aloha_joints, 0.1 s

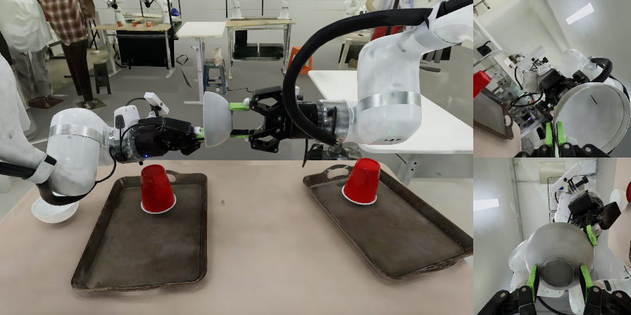R joints 29 -9 -11 -136 99 106 -38, 442 -30 323, 1 100 0, -1 0 -100, 55. L joints -17 11 3 -128 -103 85 80, 471 27 276, -12 -97 21, -48 24 84, 4. Camera -90 -35 576, 84 0 -54, 0 -100 1
[-0.301, 0.188, 0.061, -2.226, -1.801, 1.475, 1.389, 0.05, 0.501, -0.163, -0.189, -2.382, 1.737, 1.844, -0.658, 0.65]

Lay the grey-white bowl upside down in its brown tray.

[-0.303, 0.189, 0.059, -2.225, -1.800, 1.478, 1.391, 0.00, 0.506, -0.151, -0.184, -2.372, 1.743, 1.846, -0.660, 0.62]
